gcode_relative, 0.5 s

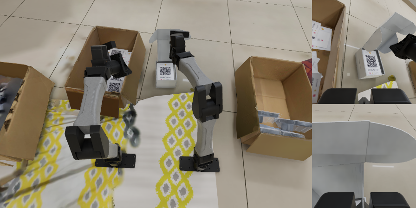R 570 -80 180, 88 -6 -48, -6 -100 1, 1. L 370 153 244, 73 -43 -53, -13 -85 51, 0. Camera -147 22 878, 48 0 -88, 4 -100 2

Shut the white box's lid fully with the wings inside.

T1 G91 G1 X-17.0 Y-1.2 Z-9.5 A0.5 B-10.5 C0.0 S0.0
